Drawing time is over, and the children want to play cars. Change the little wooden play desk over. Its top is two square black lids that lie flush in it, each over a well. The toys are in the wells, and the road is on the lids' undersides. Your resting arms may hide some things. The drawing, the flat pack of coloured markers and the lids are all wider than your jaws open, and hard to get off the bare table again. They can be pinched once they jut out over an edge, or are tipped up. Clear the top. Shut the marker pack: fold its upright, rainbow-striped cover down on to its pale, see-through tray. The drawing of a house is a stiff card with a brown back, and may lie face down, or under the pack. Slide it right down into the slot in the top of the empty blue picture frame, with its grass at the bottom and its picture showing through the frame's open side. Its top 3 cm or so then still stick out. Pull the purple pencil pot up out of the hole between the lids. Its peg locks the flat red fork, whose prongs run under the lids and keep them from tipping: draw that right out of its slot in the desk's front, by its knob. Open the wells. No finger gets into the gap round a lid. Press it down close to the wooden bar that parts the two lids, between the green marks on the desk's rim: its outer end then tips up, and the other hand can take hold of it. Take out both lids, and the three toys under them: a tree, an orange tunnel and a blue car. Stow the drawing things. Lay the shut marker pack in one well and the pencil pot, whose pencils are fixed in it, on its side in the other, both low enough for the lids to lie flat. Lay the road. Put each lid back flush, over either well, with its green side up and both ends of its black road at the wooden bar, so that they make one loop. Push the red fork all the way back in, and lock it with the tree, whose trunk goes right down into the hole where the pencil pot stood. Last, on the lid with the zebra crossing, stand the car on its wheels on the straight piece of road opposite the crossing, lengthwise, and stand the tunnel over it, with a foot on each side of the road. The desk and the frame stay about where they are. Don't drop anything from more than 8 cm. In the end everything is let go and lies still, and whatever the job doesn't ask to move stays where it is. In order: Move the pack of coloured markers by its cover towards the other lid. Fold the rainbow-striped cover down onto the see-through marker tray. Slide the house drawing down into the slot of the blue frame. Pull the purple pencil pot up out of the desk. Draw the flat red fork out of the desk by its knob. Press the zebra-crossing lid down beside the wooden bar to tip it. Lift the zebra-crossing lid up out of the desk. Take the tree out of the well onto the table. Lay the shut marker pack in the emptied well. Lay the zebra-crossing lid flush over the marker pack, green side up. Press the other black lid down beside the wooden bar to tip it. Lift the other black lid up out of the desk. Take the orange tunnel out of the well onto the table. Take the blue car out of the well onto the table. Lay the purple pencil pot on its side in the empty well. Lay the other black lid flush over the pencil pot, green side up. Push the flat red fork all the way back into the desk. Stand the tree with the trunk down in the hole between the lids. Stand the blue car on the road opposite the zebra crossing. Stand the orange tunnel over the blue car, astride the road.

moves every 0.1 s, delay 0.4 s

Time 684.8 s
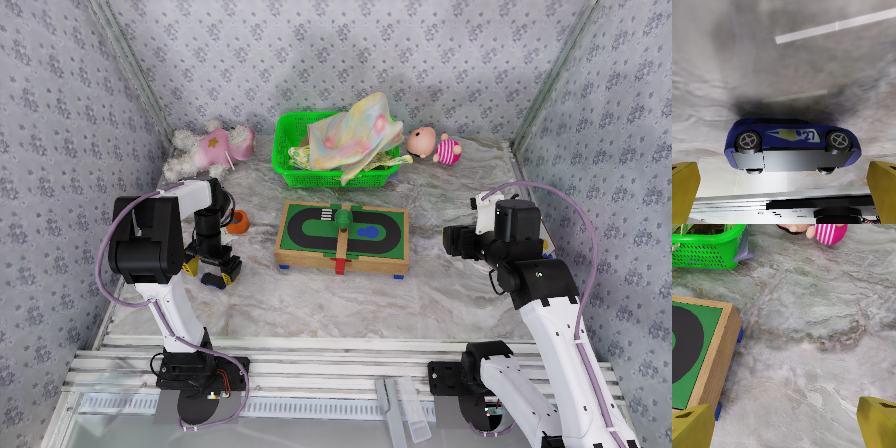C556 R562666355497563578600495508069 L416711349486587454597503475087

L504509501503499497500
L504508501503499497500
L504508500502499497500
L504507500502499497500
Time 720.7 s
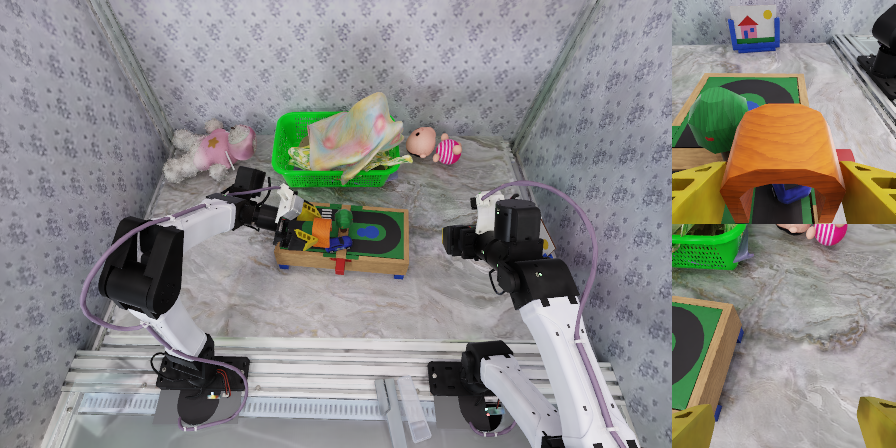C556 R562666355497563578600495508070 L483679363594532490490497401056

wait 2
R490502505498499501518 L496499501
R481504509496498502518 L492497501
R469504513495498502509 L485495503499498501490
R464503516495500502500 L480496504498496501490
R463498518497503502500 L475495506497494501490
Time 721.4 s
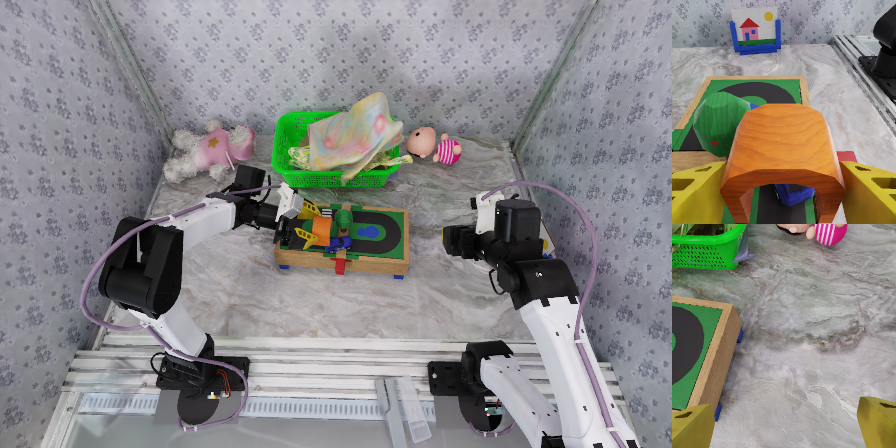C556 R561666355497563578600495508074 L483678364594532490490498401056

R476494516500505502500 L479496503497495500490
R476492514502506502500 L478496506497493500490
R472493512502506502500 L474497509497490500490
R462497512501504501500 L469497513497487500490
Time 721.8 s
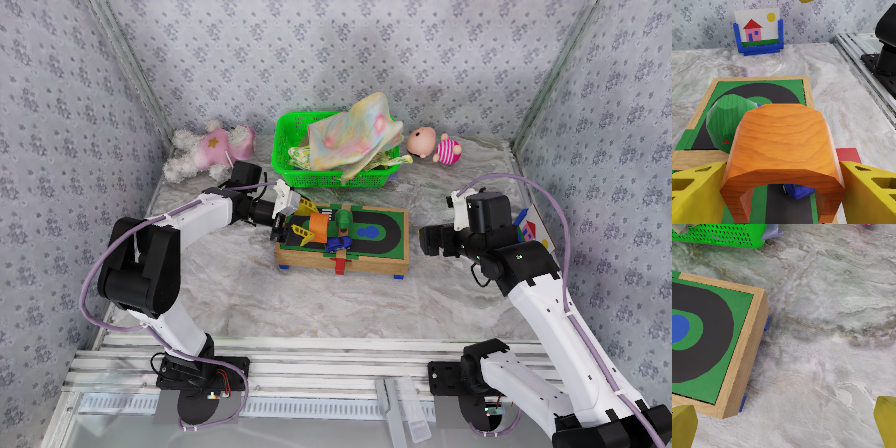C556 R550671357490571570599497516087 L480676365594533492491501400056

R472497511502505501500 L474500509496489500490
R473497509503505501500 L475504509494488500490
R470497506503505501500 L474508511494487500490
R461498505503504501500 L469508514494484500490
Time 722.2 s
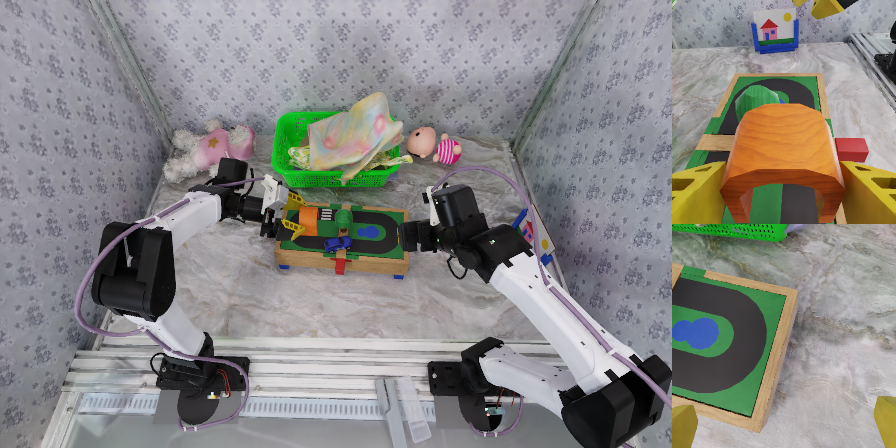C556 R539673360489574567598498518087 L474673369595532500499503400056

R470497506503505501500 L473508513495486500490
R472498503504505501500 L479508511495488501490
R471499501504505501500 L483509509495490501490
R462501498504504500500 L482511509495490501490
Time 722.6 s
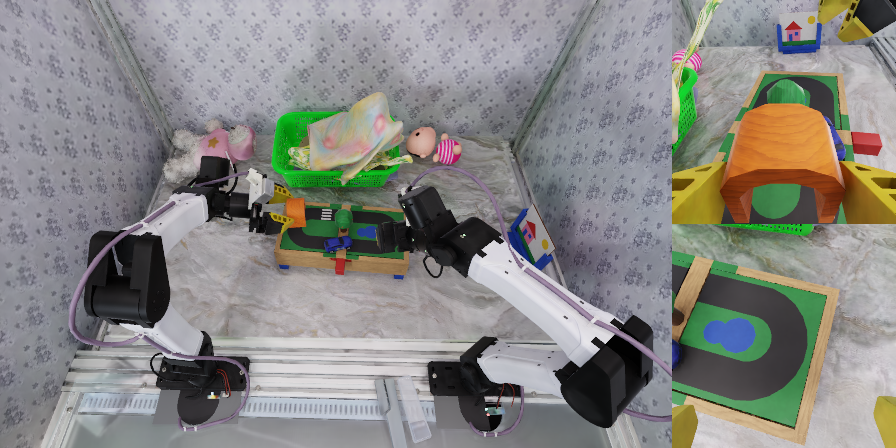C556 R528676360489575565598498520087 L467671372594531510509503400056

R470500500504504500500 L483512508495491502490
R473500498505505500500 L487512506495492502490
R476499497505505501500 L491512503496494502490
R474499496505504501500 L492512503496494502490
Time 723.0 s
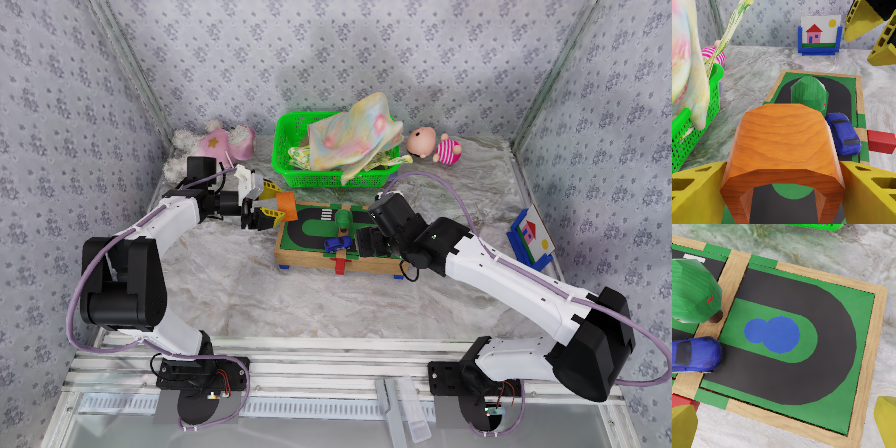C556 R517679359488576564598497521087 L462670375594530517518502402056

R477499497505504501500 L492513502496495502490
R482498499505504500500 L492513502496495502490
R489496502505504500500 L494511502496496502490
R491496503505504500500 L496507502497497501490
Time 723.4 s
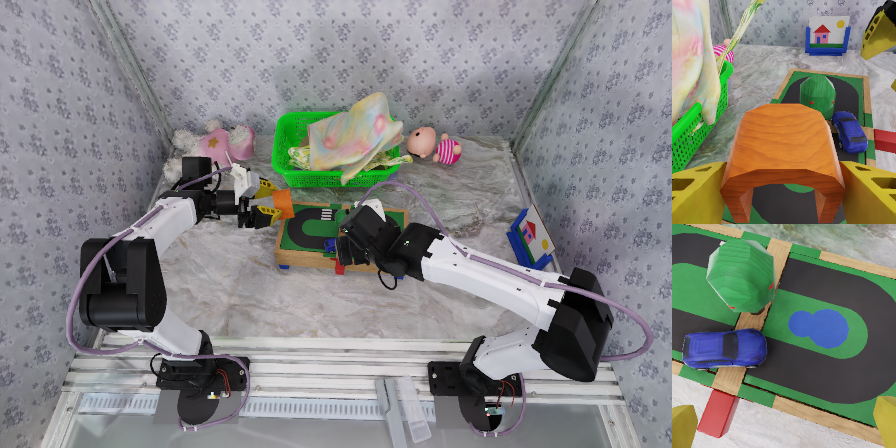C556 R506682356488576564597496523087 L460669376593530520520501402056

R492496502504504500500 L498504501
R491497501504504500500 L499502501
R491497501504503500500
R492497501504503500500
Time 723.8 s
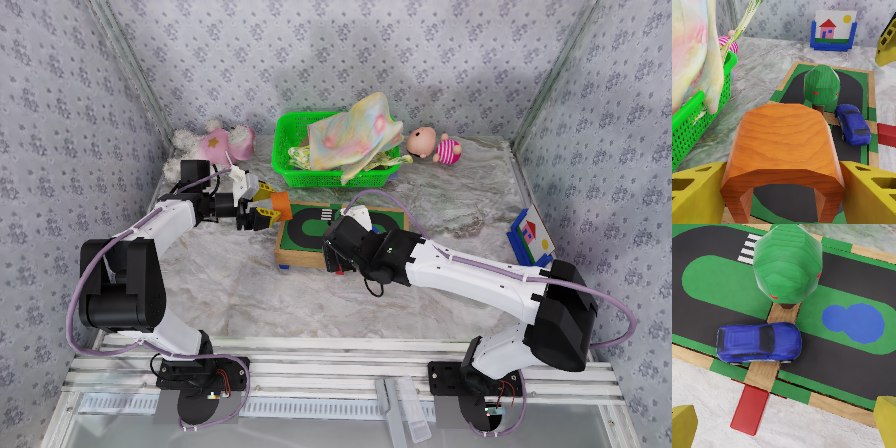C556 R500683354487575565597496523087 L459672376592532522524499403056

R492497501504503499500
R493497501504503499500
R495496502504503499500
R498496504503503499500
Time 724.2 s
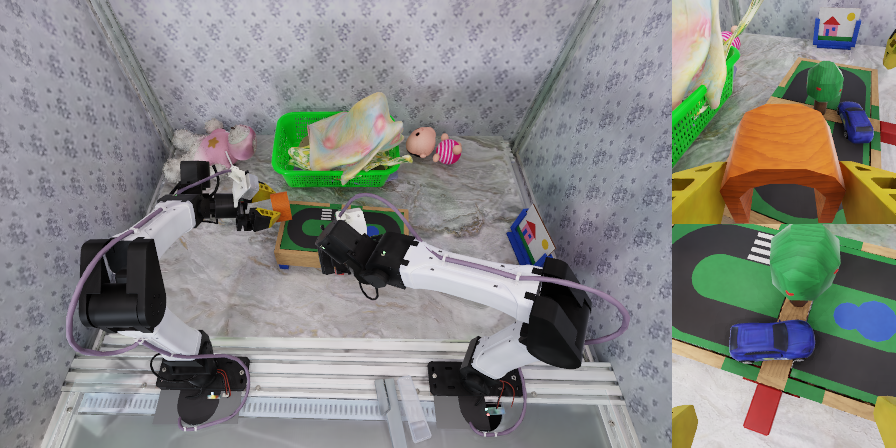C556 R498684353487574566597497523087 L459673377592532523525498403056

R500495505503504500500
R500496505503503499500
R500496504503503499500
R500496504503503499500
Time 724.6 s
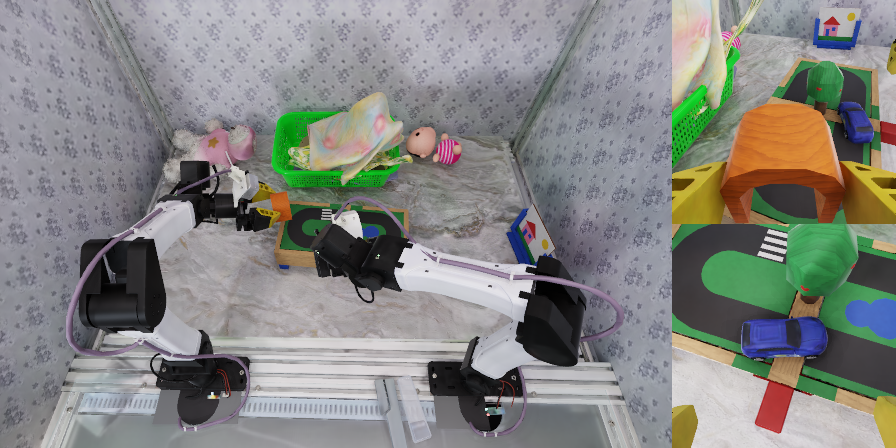C556 R496684352487574566597496523087 L459673377592532523525498403056

R500497503503503499500
R501498502
hold
hold
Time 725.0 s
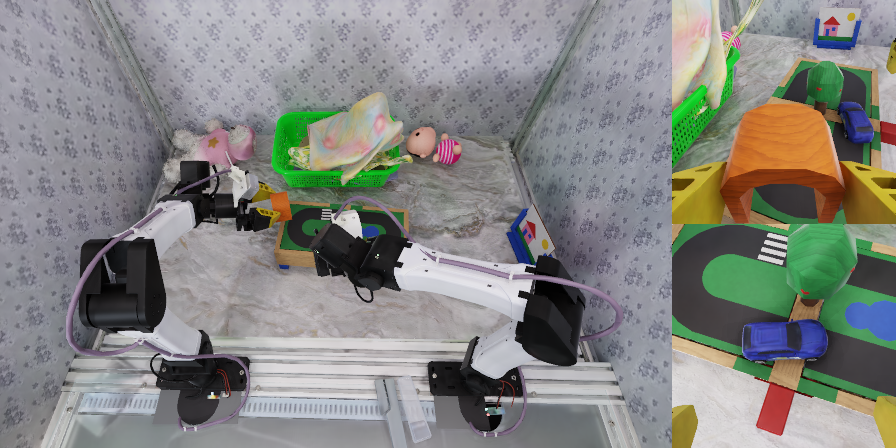C556 R496684352487573567597496522087 L459673377592532523525498403056

hold
hold
R501502499
R501502499
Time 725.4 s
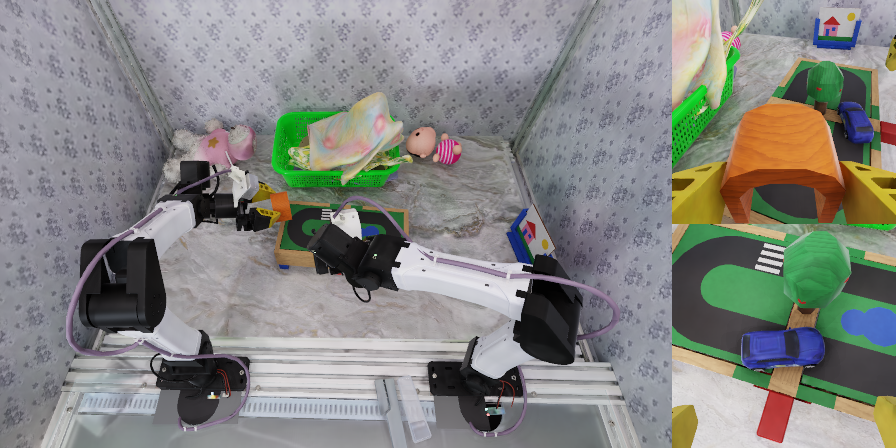C556 R495683353489572569598496520087 L459673377592532523525498403056

R501502499
R501501499
R501501499
R501502499
R501502499
R501501499
R501501499
R501502499
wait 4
R499505503499499500500
R498509506499498500500
R497517514499497500500
R494522518499495501500
R494521517499495501500
R492518515499495502500
R489513513500495503500
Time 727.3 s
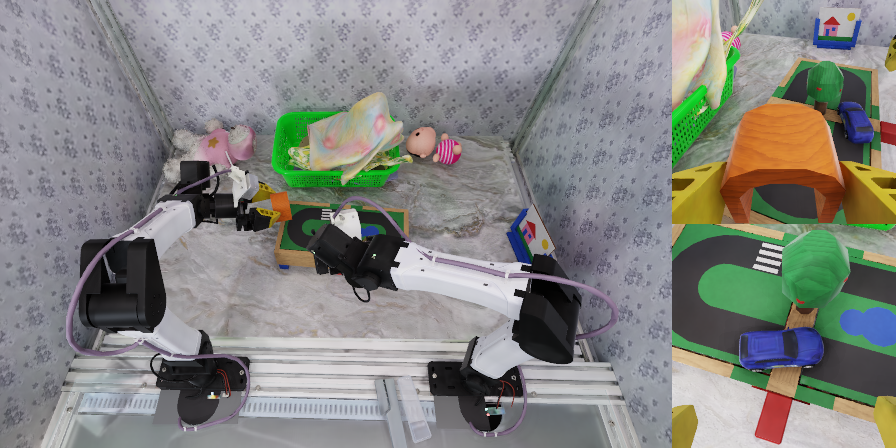C556 R495684354490572569598495520087 L459673377592532523525498403056

R491512512500496504500
R493512511500497503500
R493511509500497503500
R493511509500497503500
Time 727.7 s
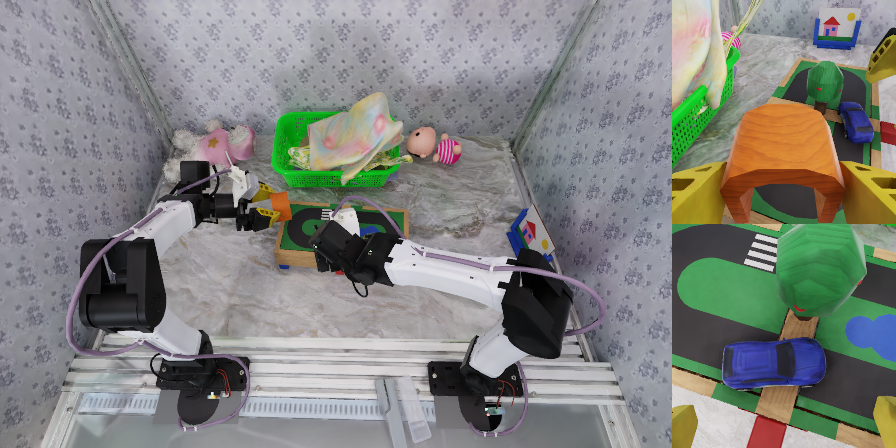C556 R495689358490573568597493522087 L459673377592532523525498403056

R494510509500498503500
R495510509500498503500
R495510508500498502500
R496508506499498502500
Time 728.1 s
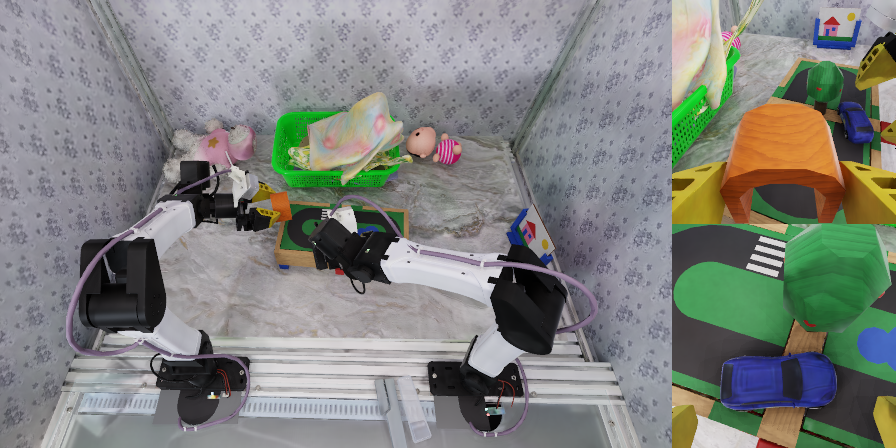C556 R494692360489573568597493523087 L459673377592532523525498403056

R497507505499498502500
R497504504499498503500
R497503504500498503500
R497503503500498503500
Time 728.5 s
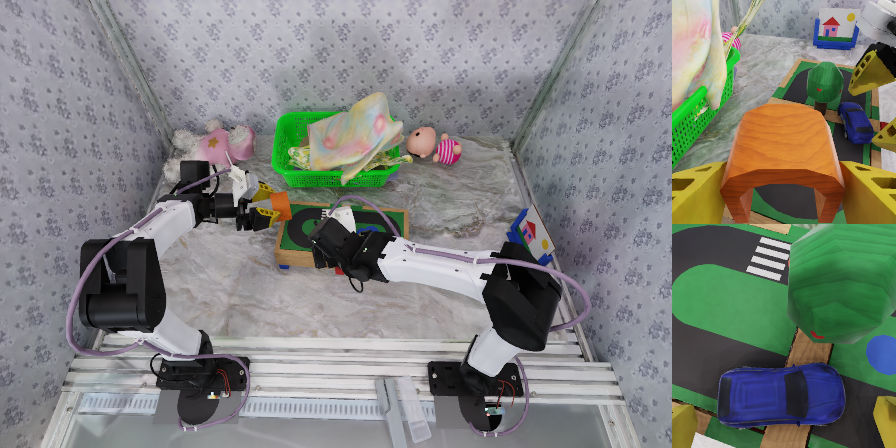C556 R494694362489572568597493523087 L459672377592532523525498403055

R497503503500498503500
R498503502
R498501502
R498500501
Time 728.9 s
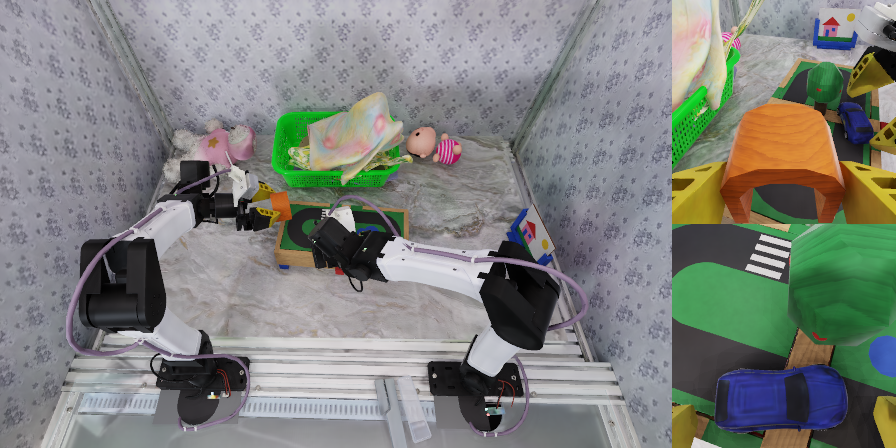C556 R493694363488573568597494523087 L459672377592532523525498403055

hold
hold
hold
hold
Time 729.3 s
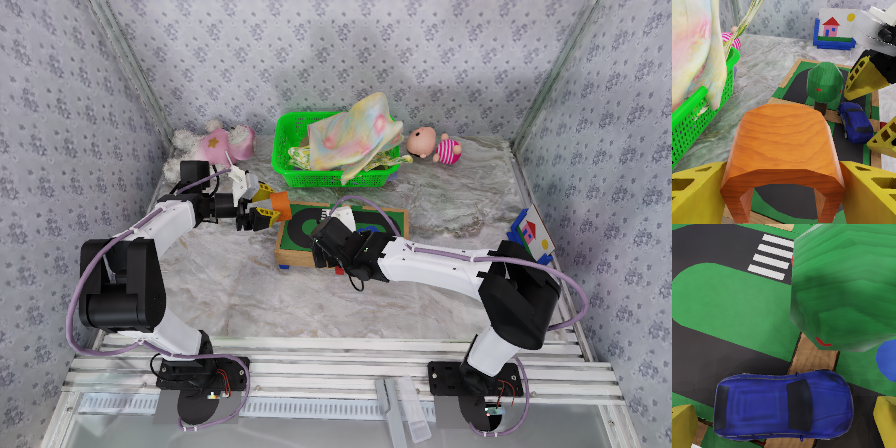C556 R493695363486572568597496525087 L459672377592532523525498403055

R501501500500500499460
R501500500500500499460
R501500500500500499460
R501500500500500499460
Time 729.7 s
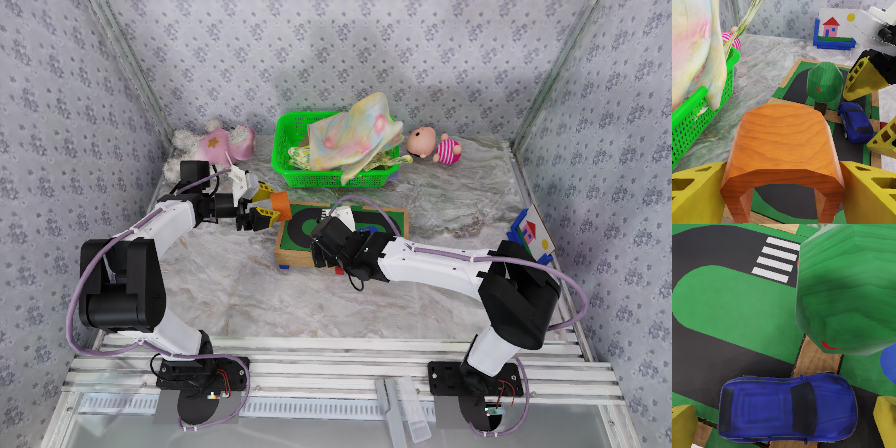C556 R493695363485572568597496525087 L459672377592532523525498403055

R501500500500501499460
R501500500500501499460
hold
hold
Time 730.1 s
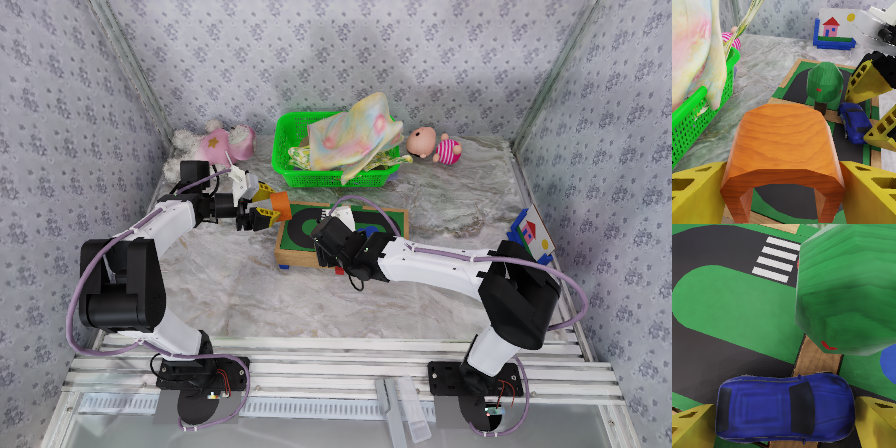C556 R493695363485572568597496525066 L459672377592532523525498403055

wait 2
R501498500
R501495500
R498493500500504499490
R495490501500507500490
R490490503501513501490
R486491502501517501490
R484492502502520501490
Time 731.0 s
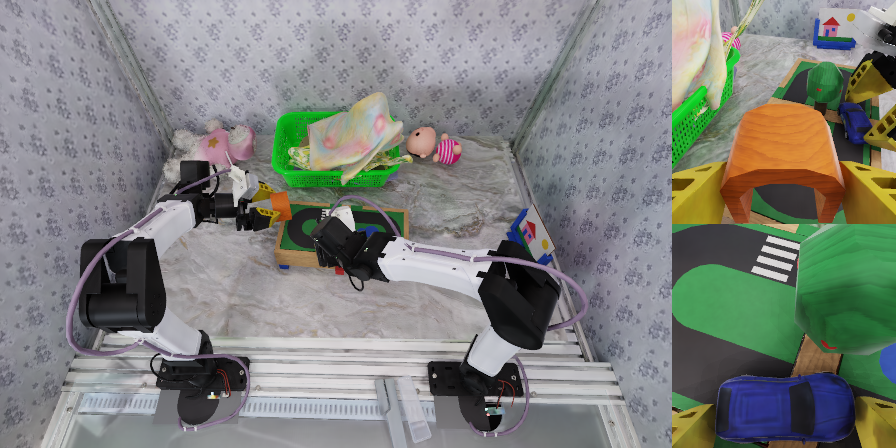C556 R493695363486573567597495525066 L459672377592532523525498403055

R488493502502521501490
R495494502502518501490
R500495501502516500490
R500495501502515500490
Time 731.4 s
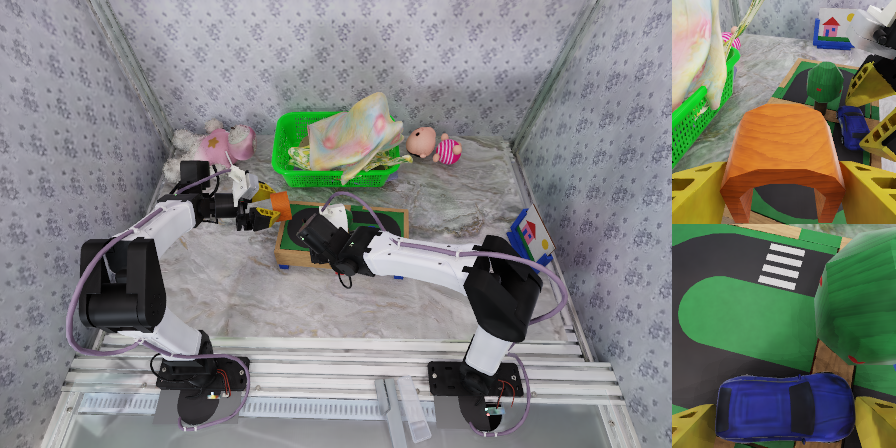C556 R488694365493574567599495516066 L459672377592532523525498403055

R498495501502514500490
R498498500502510500490
R502500499503508499490
R504501499503505499490
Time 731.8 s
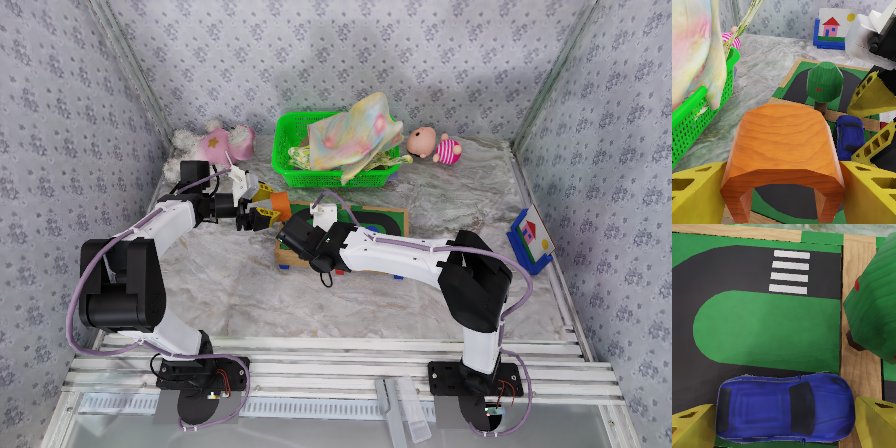C556 R484694366503574567600496501066 L459672377592532523525498403055

R503500499503504499490
R502500499502503499490
R503500499502502498490
R503500499
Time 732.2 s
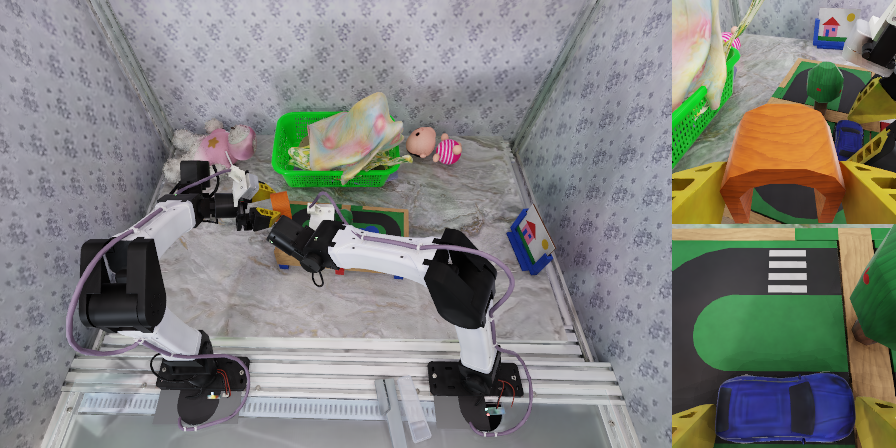C556 R483695367508574567600496492066 L459672377592532523525498403055

R502500499
R502500499
R502500499
hold
